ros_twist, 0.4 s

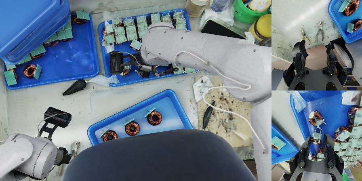R 449 -43 36, 2 21 -98, 100 -9 0, 41. L 190 237 129, 0 1 -100, -42 -91 0, 66. Camera 187 4 1034, 18 -2 -98, -11 -99 0

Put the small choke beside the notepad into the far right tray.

right_twist: {linear: {x: -0.001, y: 0.000, z: 0.029}, angular: {x: -0.01, y: -0.01, z: 0.01}}
right_gripper: {position: 0.044}
left_twist: {linear: {x: 0.000, y: 0.000, z: 0.000}, angular: {x: 0.00, y: 0.00, z: 0.00}}
left_gripper: {position: 0.067}
